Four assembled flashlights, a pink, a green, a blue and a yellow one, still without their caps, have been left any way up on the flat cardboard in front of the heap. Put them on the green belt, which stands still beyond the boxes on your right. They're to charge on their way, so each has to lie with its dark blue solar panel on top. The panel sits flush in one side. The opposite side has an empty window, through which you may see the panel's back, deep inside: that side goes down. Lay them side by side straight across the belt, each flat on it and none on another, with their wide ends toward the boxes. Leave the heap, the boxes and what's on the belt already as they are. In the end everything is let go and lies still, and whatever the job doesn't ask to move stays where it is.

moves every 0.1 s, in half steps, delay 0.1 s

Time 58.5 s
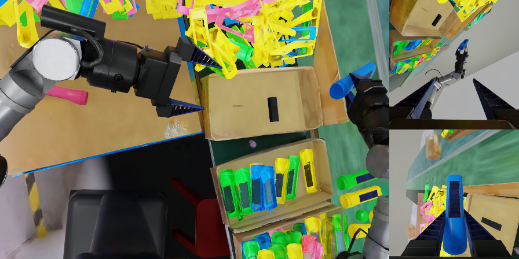C574 R660659282530566568526563427043e626617170 L550638271598516490518440578097e437640232

R697616323445524463490e490534492
R657606313443520472490e490530494
R616590322447516479490e490526494
R580574344453514488490e493522496
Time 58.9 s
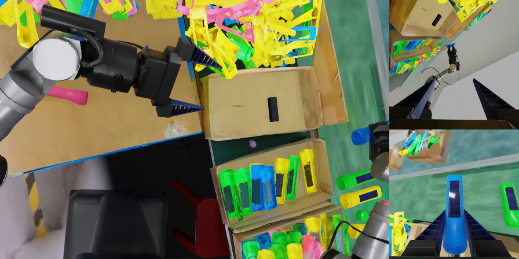C574 R698680246558575533526522406043e624624169 L550638271598516490518440578097e437640232

R549554381465510493490e493516498
R525532431481504497490e496510499
R509514473492502500490e498506499
R502504493
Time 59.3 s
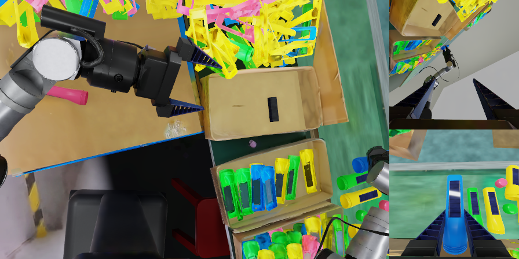C574 R708690225563577514521500402043e623626168 L550638271598516490518440578097e437640232

hold
hold
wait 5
R498512501
R498524499
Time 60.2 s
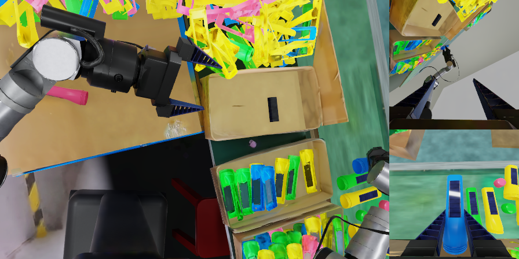C574 R708690225563577513521500402043e622627169 L550638271598516490518440578097e437640232

R498532499
R499530498
R498530501
R498526499
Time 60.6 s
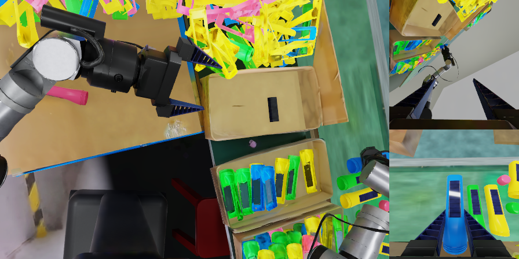C574 R707696225563577513521500402043e621629170 L550638271598516490518440578097e437640232

R498526501
R502528499
R500530500
R499530498
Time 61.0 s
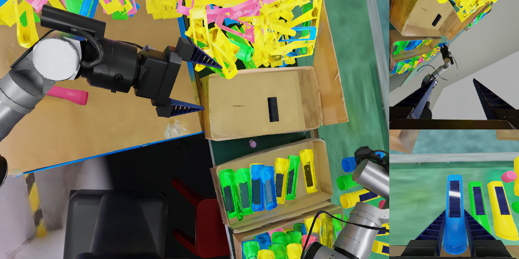C574 R707701225563577513521500402043e620632171 L550638271598516490518440578097e437640232

R500530500
R499526498
R499520498
R502518499
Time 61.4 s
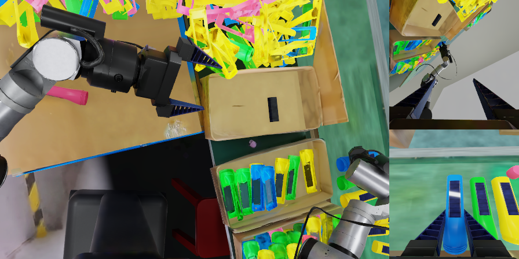C574 R707707225563577513521500402043e619634173 L550638271598516490518440578097e437640232

R502512499500500500516
R500506500500500500516
R500502500500500500512
hold
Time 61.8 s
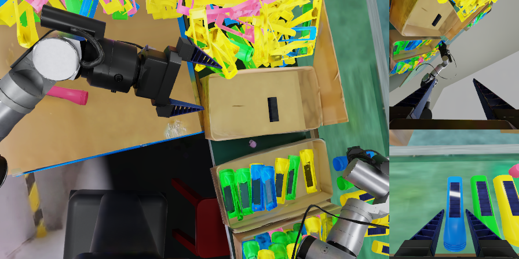C574 R707709225563577513521500402057e619634174 L550638271598516490518440578097e437640232

R500490500
R500478500
R504466499
R504466499
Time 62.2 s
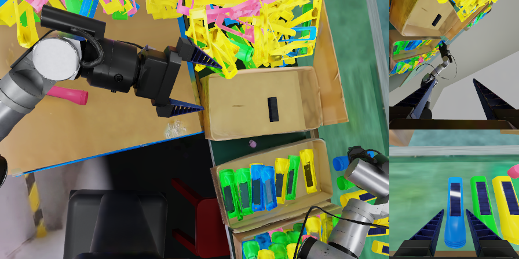C574 R706706225562577513521499402057e619634173 L550638271598516490518440578097e437640232

R502474499
R502476499502500499540
R503470497502500499540
R503466497500500500529
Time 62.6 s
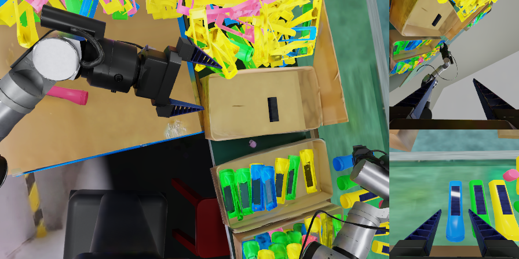C574 R706701225562577514521500402080e620632171 L550638271598516490518440578097e437640232

R502466499500500500509
R502468501
R504468499
R502466499
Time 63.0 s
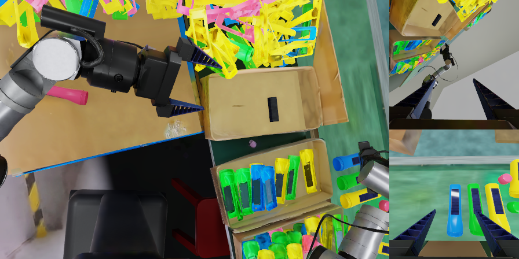C574 R707695225562577514522500402098e621629169 L550638271598516490518440578097e437640232

R502466499
R502468499
R502468499
R502480499
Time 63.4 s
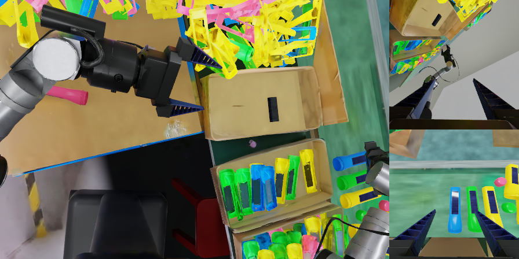C574 R706689225562577513522500402098e622627168 L550638271598516490518440578097e437640232

R502490499
hold
hold
hold
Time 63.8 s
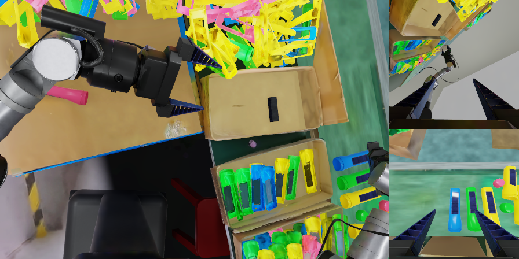C574 R707688225562577514522500402098e623626167 L550638271598516490518440578097e436640232

L486516504500500506500e492496500
L443556513497498526500e467488499
L379608528491494550500e435476497
L315644537486488570500e411464491
L260654538482480586500e398454484
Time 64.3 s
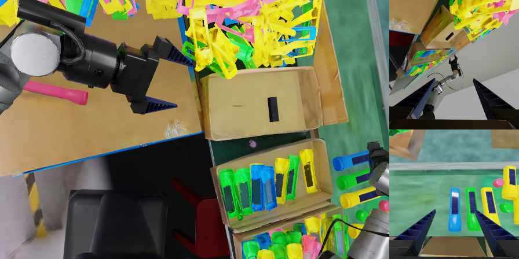C574 R707688225562577514521500402098e623626167 L533653274591540491530450581097e428636232

L216640529476470594500e398444476
L200606517475462592500e405440470
L215566504479460582500e419442468
L270532492482466565500e441452472
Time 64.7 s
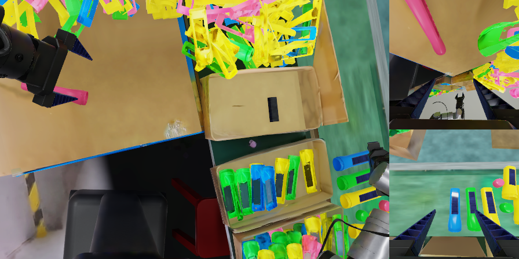C574 R707688225562577514521500402098e623626167 L475679279550587495530488594097e409626227

L356510489490476538500e464468481
L443502495496490516500e485486492
L487502497
hold
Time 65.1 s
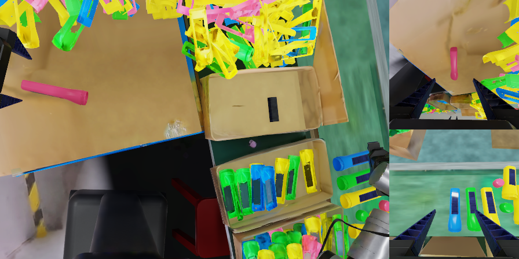C574 R707688225562577514521500402098e623626167 L450682278528596495518500598097e402620223

hold
hold
L504528501500500500461
L510558499500500500461
L512576492498500501474
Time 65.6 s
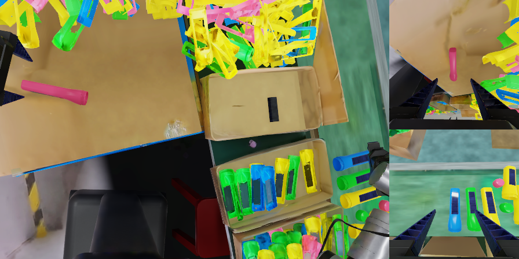C574 R707688225562577514521500402098e623626167 L451685279528596495518499598075e402621224

L513574494498500501493
L513574494
L511574495
L507558494
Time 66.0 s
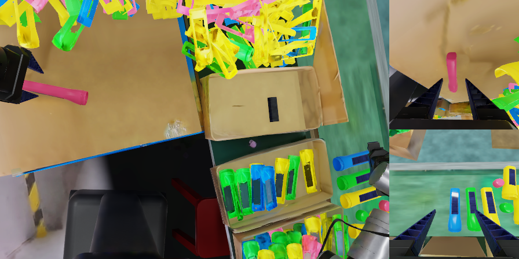C574 R707688225562577514521500402098e623626167 L454700278528596495519500598059e405628223

L505542495
L501530498
L501524498
L499514498500500500460
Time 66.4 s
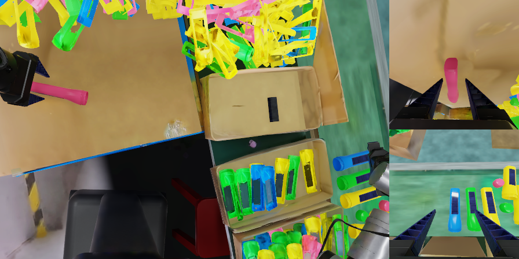C574 R707688225562577514521500402098e623626167 L455708278528596495518500598059e408632223

L499510498500500500460
L498506499500500500474
L499504498500500500484
L499504498500500500484
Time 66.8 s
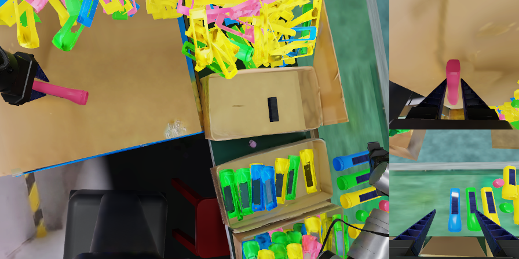C574 R707688225562577514521500402098e623626167 L455709277528596495518500598036e408632223

L498504499500500500484
L498476499
L499448498
L515416510503500497490
L534400518509502494490
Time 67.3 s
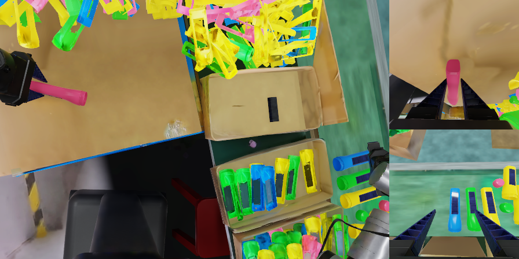C574 R707688225562577514521500402098e623626167 L456703277528596494518501598036e407630223

L558406524512506491490
L575418525513508488490
L590428526515510486490
L594434524517510485490
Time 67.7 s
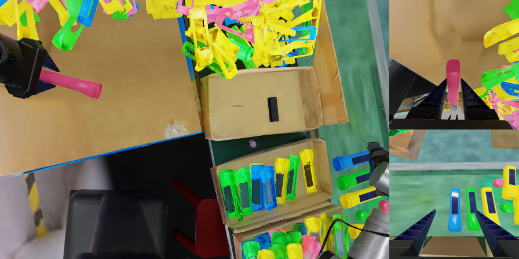C574 R707688225562577514521500402098e623626167 L468686281534594500521492597036e408625226

L596438520517508485490
L598438517516508483490
L599438513516510483490
L598438511514510484490
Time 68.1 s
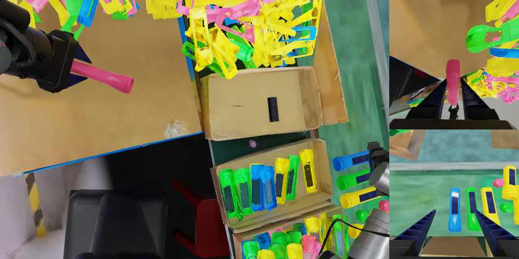C574 R707688225562577514521500402098e623626167 L487674285545589508525479594036e413625231

L597438507514510484490
L596438503516510481490
L596436497514510482490
L595434493514510482490
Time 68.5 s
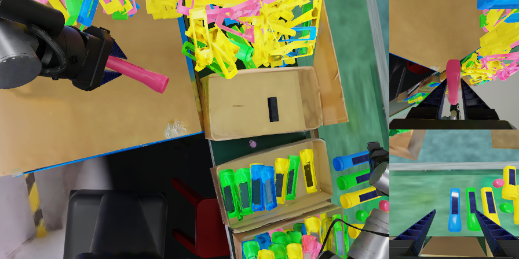C574 R707688225562577514521500402098e623626167 L507662285555582513529467590036e421625235

L594432487514512482490
L591432484512512482490
L554456492508506490490
L518482497
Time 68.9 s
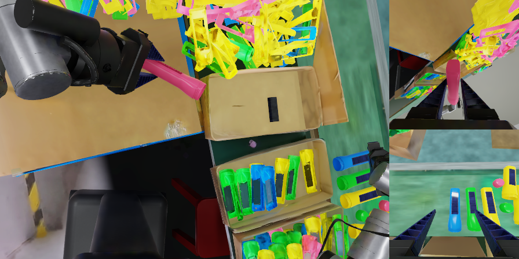C574 R707688225562577514521500402098e623626167 L525650283566574514531457585036e428624238

hold
hold
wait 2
R501498504499498496500e500500500
R502492516493486489500e498502501
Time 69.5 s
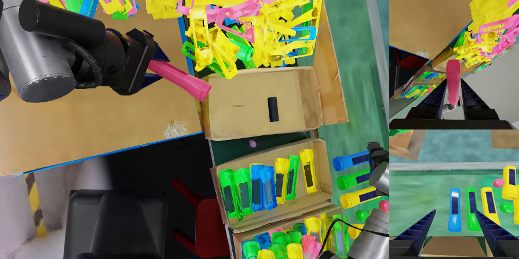C574 R707687225563577514521500402098e623626167 L526649282566574515531456584036e429624238

R504482536487470481500e498506501
R499472556480458472500e496508499
R486466578476446463500e495512495
R467458602472434456500e494514493
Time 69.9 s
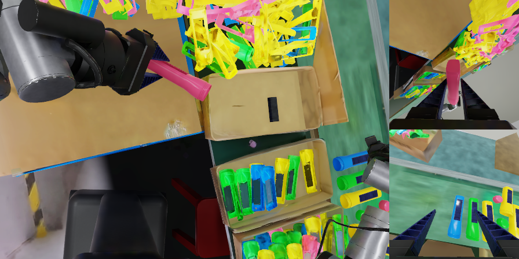C574 R708682233571567521542483411098e622627167 L526649283566574515530456584036e429624238

R444454621470426450500e494516491
R413446639470420444500e493516489
R377444649471414437500e491516490
R338442651472410435500e491518488
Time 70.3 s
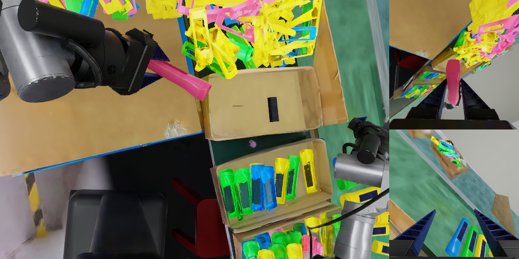C574 R695669259575545549566444450098e621629165 L526649283566573515530456584036e429624238

R300442641475410432500e491518488
R267436625484412432500e490518486
R243438600492414432500e490518486
R229434569501418434500e490516486
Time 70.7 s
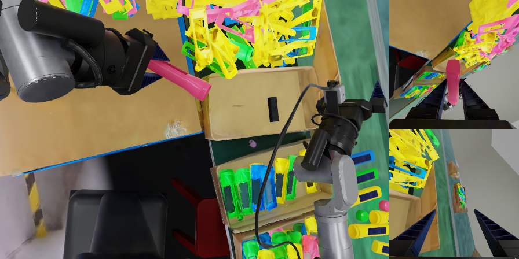C574 R654655286549522585543410499098e619633163 L526649283566573515530456584036e429624238

R227432534506424436500e490516486
R238428504513432441500e490516486
R260426480519440447500e491514488
R287432462519450456500e491512490
